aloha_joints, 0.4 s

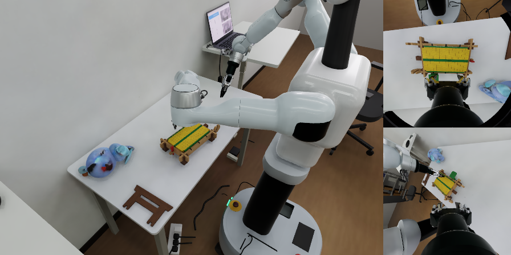R joints 65 54 -143 89 123 -23 -47, 456 -198 219, -3 65 -76, 46 -67 -59, 57. L joints -25 -69 76 -77 28 -33 58, 571 42 128, 21 -3 -98, 12 99 0, 82. Camera -2 800 962, 41 -62 -67, -84 -55 0
[-0.430, -1.207, 1.323, -1.349, 0.492, -0.576, 1.012, 0.99, 1.126, 0.946, -2.492, 1.549, 2.138, -0.407, -0.828, 0.68]

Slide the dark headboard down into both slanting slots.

[-0.444, -1.088, 1.339, -1.418, 0.501, -0.619, 0.989, 1.00, 1.277, 0.899, -2.562, 1.721, 2.285, -0.406, -0.661, 0.69]
